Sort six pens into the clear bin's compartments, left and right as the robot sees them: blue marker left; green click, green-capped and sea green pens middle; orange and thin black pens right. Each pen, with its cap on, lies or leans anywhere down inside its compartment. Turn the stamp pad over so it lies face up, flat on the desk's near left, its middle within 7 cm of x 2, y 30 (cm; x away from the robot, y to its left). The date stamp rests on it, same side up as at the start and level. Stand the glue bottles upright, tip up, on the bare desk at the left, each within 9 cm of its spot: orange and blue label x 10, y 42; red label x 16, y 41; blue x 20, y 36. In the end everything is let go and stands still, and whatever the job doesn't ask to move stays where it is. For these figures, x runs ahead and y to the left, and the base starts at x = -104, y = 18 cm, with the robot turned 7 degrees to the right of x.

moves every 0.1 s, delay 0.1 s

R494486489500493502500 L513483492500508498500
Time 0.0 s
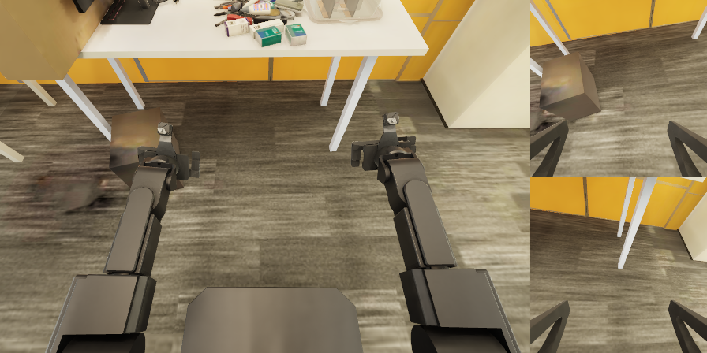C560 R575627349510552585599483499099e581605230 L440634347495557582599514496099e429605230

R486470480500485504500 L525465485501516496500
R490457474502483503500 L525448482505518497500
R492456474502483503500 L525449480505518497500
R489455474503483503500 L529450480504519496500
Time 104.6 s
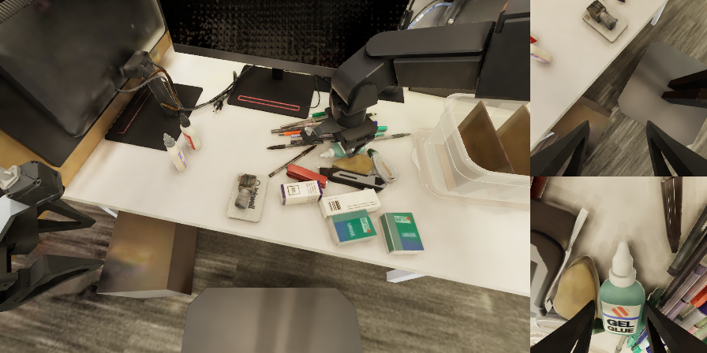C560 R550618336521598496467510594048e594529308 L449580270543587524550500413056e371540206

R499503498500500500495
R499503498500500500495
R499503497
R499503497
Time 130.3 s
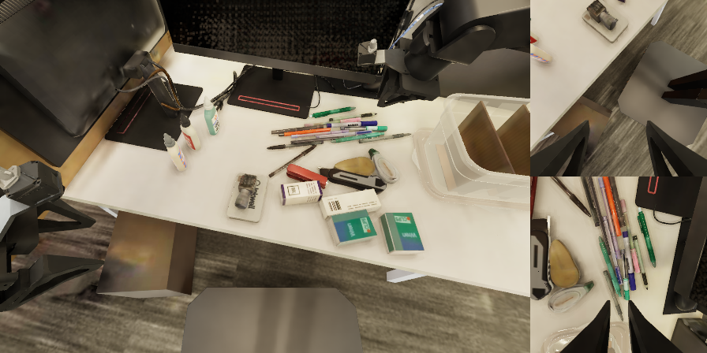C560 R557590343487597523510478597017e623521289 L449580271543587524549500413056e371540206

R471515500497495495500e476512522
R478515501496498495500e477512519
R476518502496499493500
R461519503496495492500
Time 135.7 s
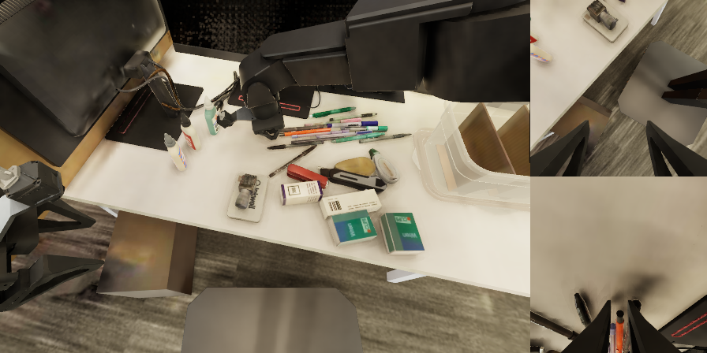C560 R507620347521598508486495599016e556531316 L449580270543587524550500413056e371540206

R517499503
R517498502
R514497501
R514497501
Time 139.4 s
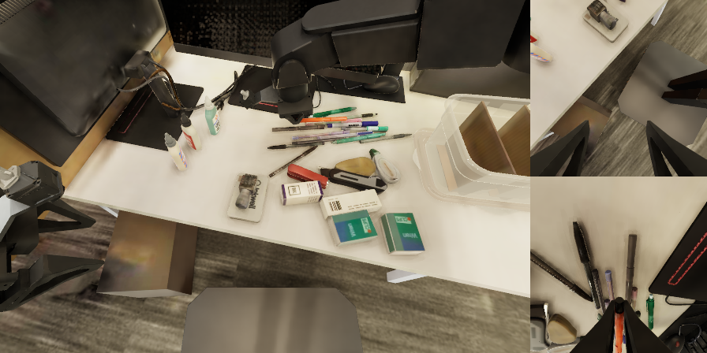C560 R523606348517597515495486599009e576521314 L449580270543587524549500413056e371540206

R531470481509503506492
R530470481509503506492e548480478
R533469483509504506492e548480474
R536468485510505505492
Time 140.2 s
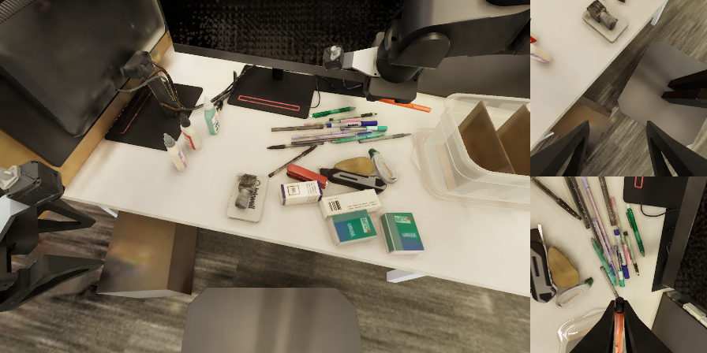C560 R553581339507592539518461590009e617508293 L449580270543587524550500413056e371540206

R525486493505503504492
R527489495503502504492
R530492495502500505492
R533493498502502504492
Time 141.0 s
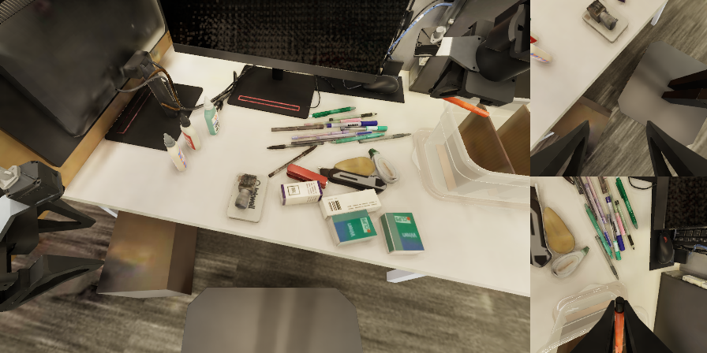C560 R579574333494590544525459588009e638507265 L449580270543587524550500413056e371540206

R538494502502502504492
R537494503502503504492
R540495502501504504492
R539495501502502504492
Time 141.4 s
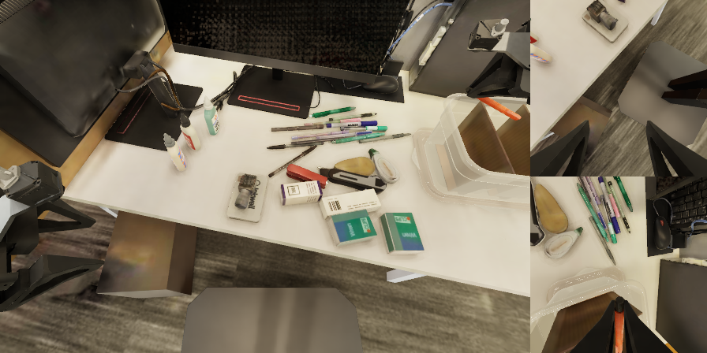C560 R589573331488589544527460588009e643508254 L449580270543587524550500413056e371540206

R540494503502504503492e509508474
R541495502501504504492
R539499500501503505492
R541503498499504503492
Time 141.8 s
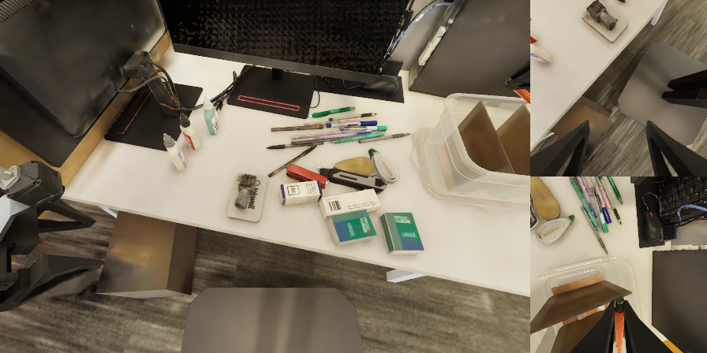C560 R602569331482586547529459586009e647510244 L449580270543587524550500413056e371540206

R541502498499503504492
R540498500501503505492
R540501500501505509492
R536502500502504513492
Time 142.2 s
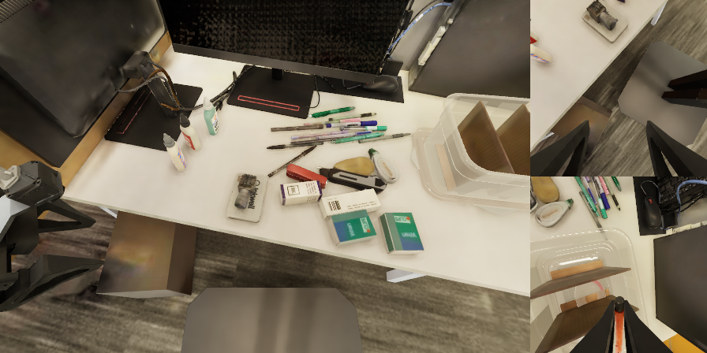C560 R615569329474585547533462587009e648511238 L449580270543587524550500413056e371540206

R532506500501503515492
R530509499500504517492
R530514497499504516492
R530515497500504516492
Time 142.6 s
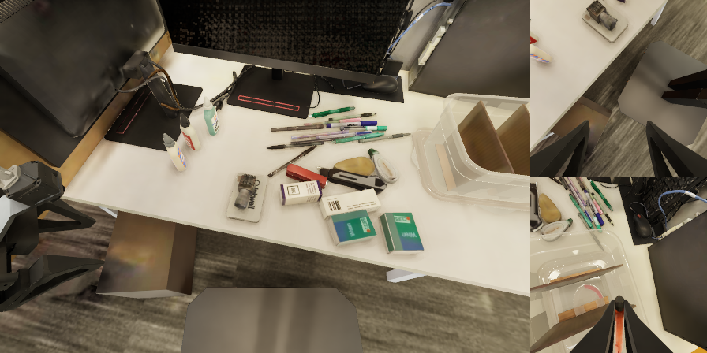C560 R622568330453573550541468585009e648512235 L449580270543587524550500413056e371540206

R528518497499504515492
R527523495498503513492
R521528497497503509492
R514533499497502506492
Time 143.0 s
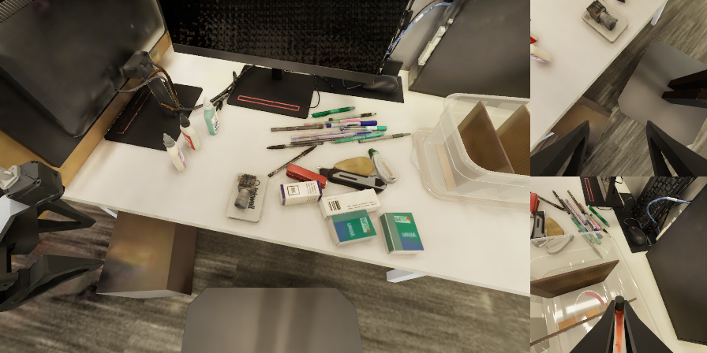C560 R631571328439558553550476583009e648513237 L449580270543587524550500413056e371540206

R509539499497500504492
R510543497496501503492
R508535497496501501492
R506526497497501499492e499510508
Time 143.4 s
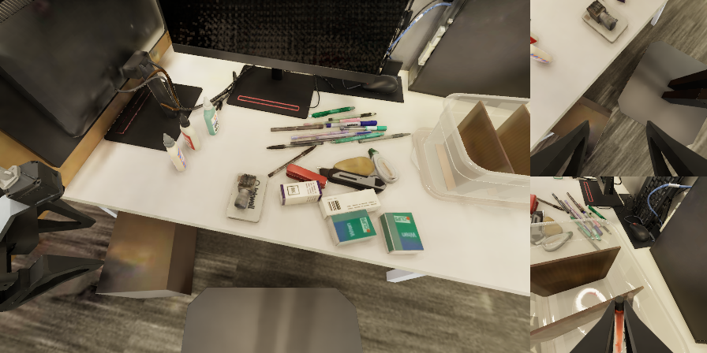C560 R634583328434554553552481583009e647515244 L449580270543587524550500413056e371540206

R504518499e500509505
R502516499
R501515500
R500514499498499499514
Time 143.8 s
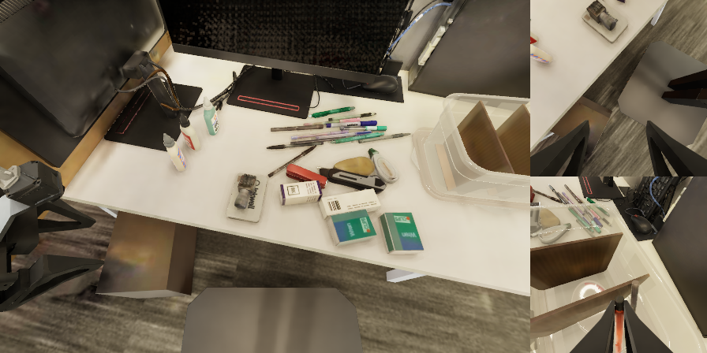C560 R635587328435553554552480583009e647517245 L449580270543587524550500413056e371540206

R501510498497499499511
R501508499498500499508
R501507499
R500507498
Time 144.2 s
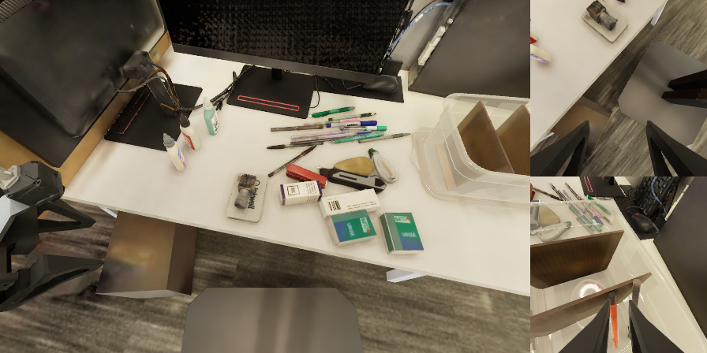C560 R635588328435554553552480583019e647517246 L449580270543587524550500413056e371540206

R500507498
R503495496
R507483495
R507478498
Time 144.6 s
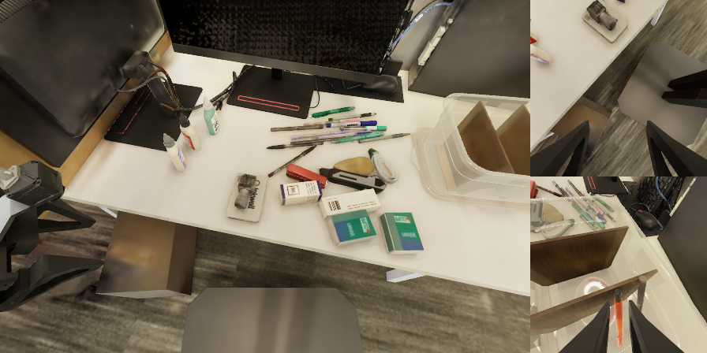C560 R635589326434556550550484585019e647517245 L449580270543587524550500413056e371540206

R507476503503502500500
R503487501
R502491503
R502493502
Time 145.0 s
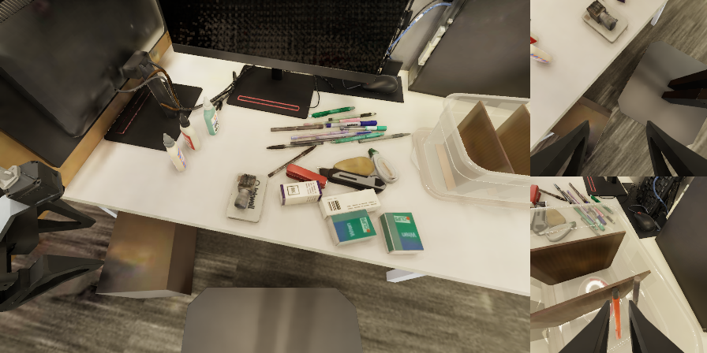C560 R636585326435556551551483584019e648516243 L449580270543587524550500413056e371540206

R502494502
R502493502
R502494502
R502495501
R501498500
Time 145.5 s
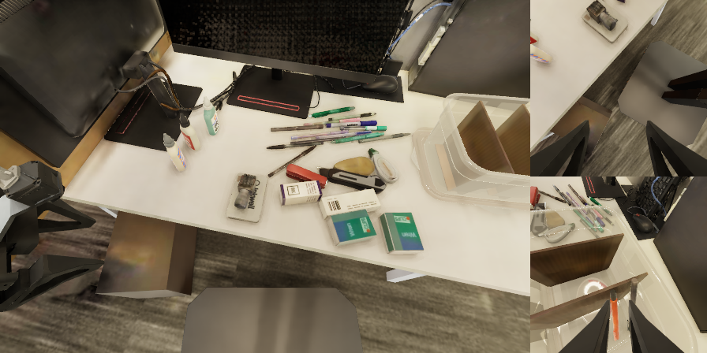C560 R636583326435556552551482584019e648516243 L449580270543587524550500413056e371540206

hold
hold
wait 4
R486500503500499495500
R472501507499498490500
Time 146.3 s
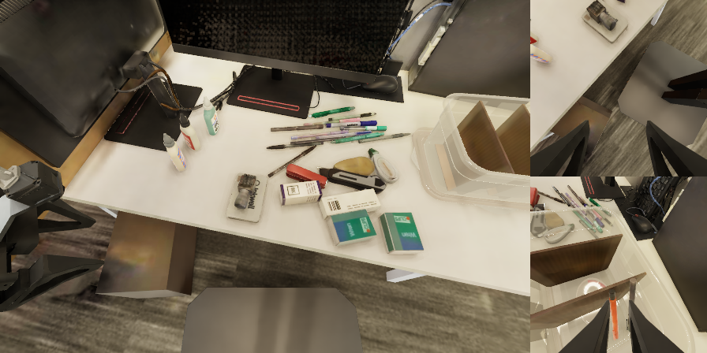C560 R637584327437557553552481583019e648516243 L449580270543587524550500413056e371540206

R457498507499495490500
R464499504500495494500
R465499503500495494500
R466502505498497490500
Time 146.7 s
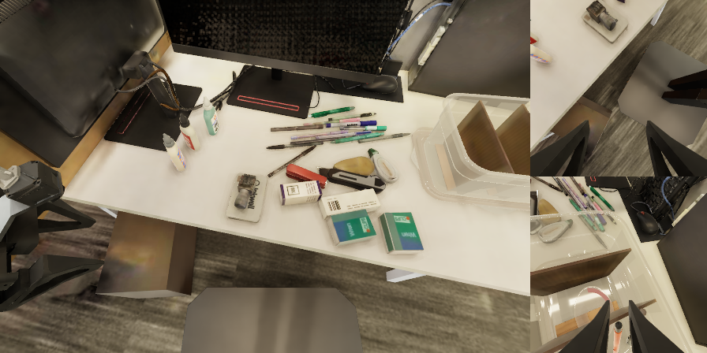C560 R626584330447568551548475584019e648515241 L449580270543587524550500413056e371540206

R456499506499495490500
R465499504500495494500
R461500505499494494500
R462502508499496490500
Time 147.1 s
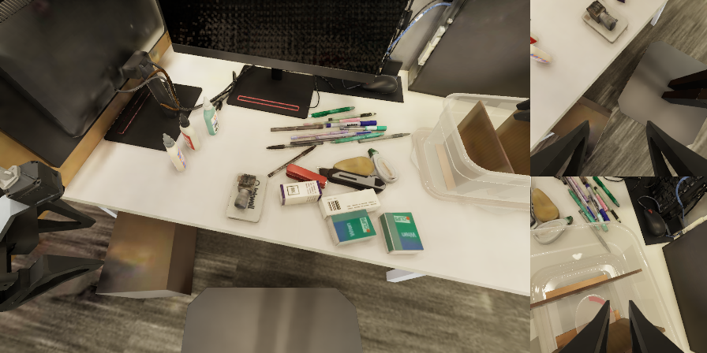C560 R616584332456576549544470585019e647515243 L449580270543587524550500413056e371540206

R451499509499493490500
R460500504499494494500
R463500505500494494500
R465502505498496490500
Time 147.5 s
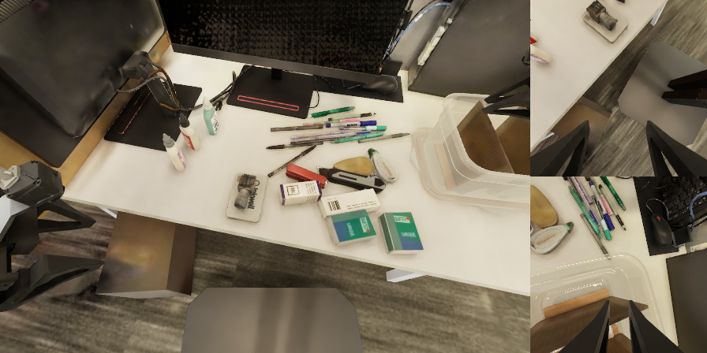C560 R604584335465581547536466587019e646515250 L449580270543587524550500413056e371540206

R454501508498494489500e491507530
R460501505499494494500e493508523
R462507503499495495500
R467515501496497489500
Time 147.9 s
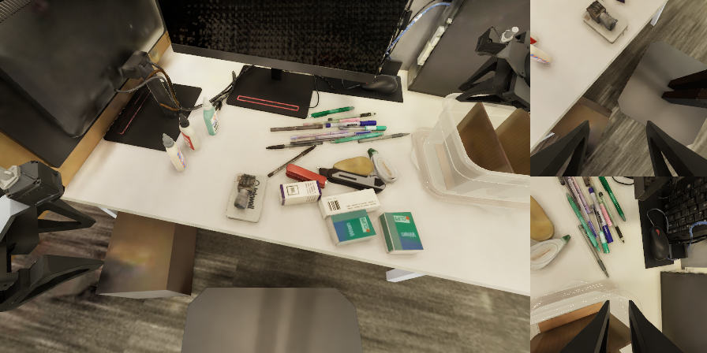C560 R592581340474584547530461587019e643516257 L449580270543587524550500413056e371540206

R454515503496494488500
R452519503497493488500
R458522503497494488500
R462524503496495487500
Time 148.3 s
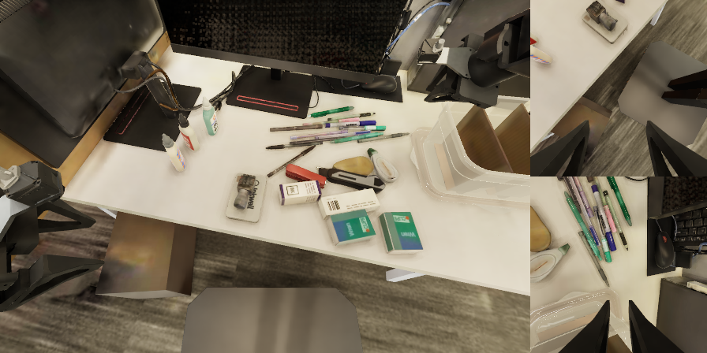C560 R578585344490589544520458589019e636518272 L449580270543587524550500413056e371540205

R474520499497496493500
R475522499497496493500e482514525
R479526501497498488500
R460529504496495488500
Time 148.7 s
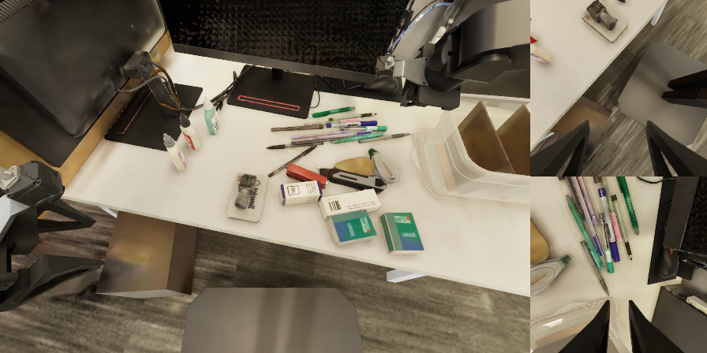C560 R571590345501591542513458590019e629520282 L449580270543587524549500413056e371540206

R460526506497495487500
R467529506497497487500
R470530505496498487500
R472532506497497488500
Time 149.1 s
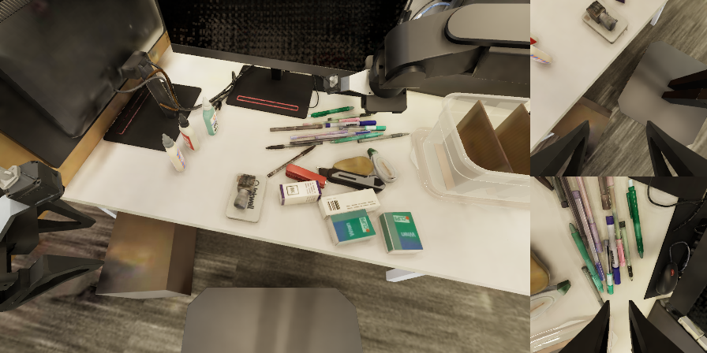C560 R556597349515590540502459591019e615524297 L449580270543587524550500413056e371540206

R475531507497498490500
R483530504497499491500
R490522502498499494500
R496521501498500497500e484502508
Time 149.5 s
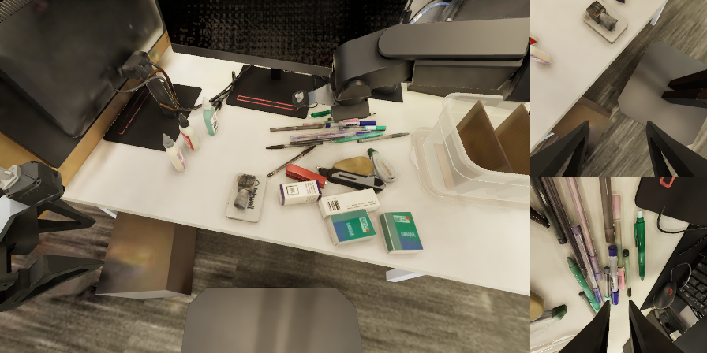C560 R547605352525589539495461592019e601528305 L449580270543587524550500413056e371540206

R500522502e487501506
R500520502
R498512504
R497512502
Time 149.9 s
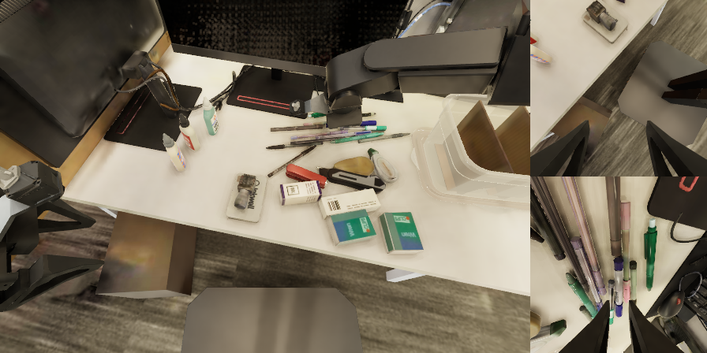C560 R547611353526589538495462593019e597529307 L449580270543587524550500413056e371540206

R498513501
R498515500
R497517499
R497518497e489504504
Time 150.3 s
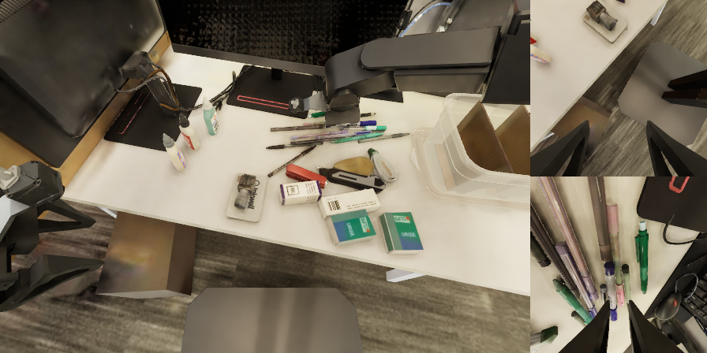C560 R547612356526588539495461592019e596529308 L449580270543587524550500413056e371540206

R498514496e491502504
R499508496
R498505498
R497504498
